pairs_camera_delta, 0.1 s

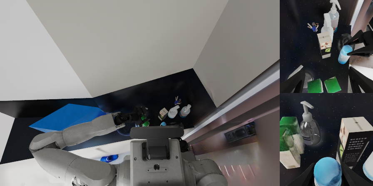R 186 243 1171, -48 -56 67, 86 -47 23, 37. L 45 152 1055, 76 -3 64, 38 83 -41, 65. Camera 1301, 0 -44 -90

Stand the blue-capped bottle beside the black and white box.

R: position x=-1 y=-2 z=+0 rotation rx=+0.5 ry=-0.2 rz=+0.0 grip=-37 | L: position x=+1 y=+2 z=+0 rotation rx=-0.9 ry=+0.3 rz=+0.2 grip=+2
